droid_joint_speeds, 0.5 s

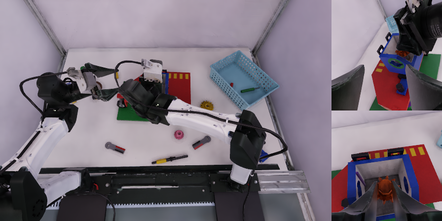R joints 60 106 88 -21 67 36, 351 12 241, 95 -19 -24, -19 -98 1, 20. L joints -2 68 42 36 66 14, 314 144 310, 36 -93 8, -85 -36 -39, 59. Camera -89 -10 837, 47 -2 -88, -2 -100 1

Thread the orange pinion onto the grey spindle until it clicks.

[0.00, 0.00, -0.11, 0.15, 0.02, -0.03, 1.00, 0.00, 0.00, 0.00, 0.00, 0.00, 0.00, 0.30]
